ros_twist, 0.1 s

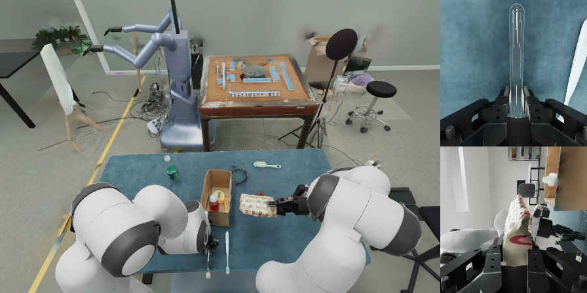R 340 -226 251, -5 100 8, 0 8 -100, 25. L 237 40 23, -16 -14 -98, 5 -99 14, 15. Camera -117 -55 1086, 69 4 -72, 2 -100 -3

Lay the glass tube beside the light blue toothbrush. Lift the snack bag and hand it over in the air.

right_twist: {linear: {x: 0.003, y: 0.000, z: 0.001}, angular: {x: -0.02, y: -0.02, z: -0.01}}
right_gripper: {position: 0.025}
left_twist: {linear: {x: 0.000, y: 0.000, z: 0.000}, angular: {x: -0.01, y: 0.02, z: 0.02}}
left_gripper: {position: 0.006}
